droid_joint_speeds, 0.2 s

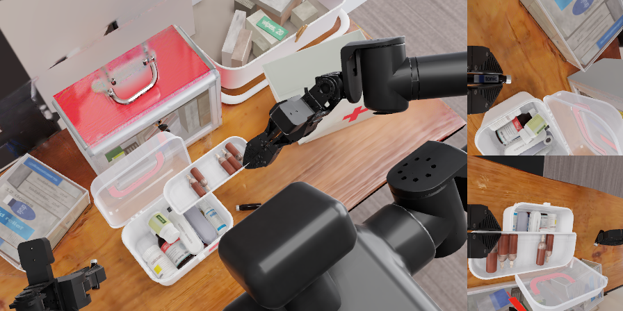R joints -52 -96 66 -142 -42 21 40, 316 -162 231, 12 62 -78, 99 1 15, 2. L joints 9 105 -9 -135 111 33 15, 342 226 170, 29 -35 -89, -47 -87 19, 15. Camera -32 158 1305, 32 -25 -91, -62 -79 0

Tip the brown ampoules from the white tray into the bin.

[0.01, -0.19, 0.03, 0.15, 0.03, -0.31, 0.16, 1.00, 0.00, 0.00, 0.00, 0.00, 0.00, 0.00, 0.00, 1.00]
